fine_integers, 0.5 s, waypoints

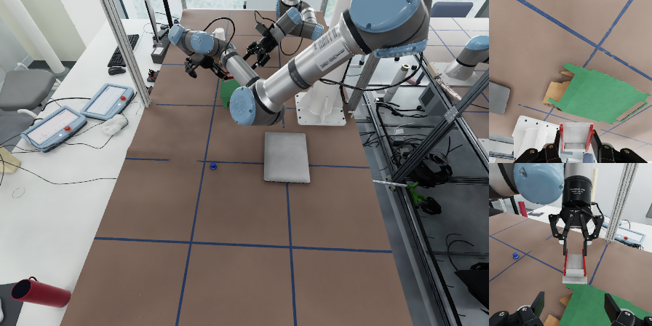R 408 -29 265, 72 37 -59, 46 -89 0, 88. L 523 28 242, -54 -28 -79, 46 -89 0, 48. Camera 378 1109 1013, 2 -58 -82, -100 -4 -1
40764,-2922,26507,-25511,-6152,-12986,8752,52305,2759,24156,27614,6743,-9364,4772

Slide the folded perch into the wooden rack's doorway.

43176,-1607,24494,-25462,-6201,-12936,8735,52307,2760,24151,27605,6753,-9367,742
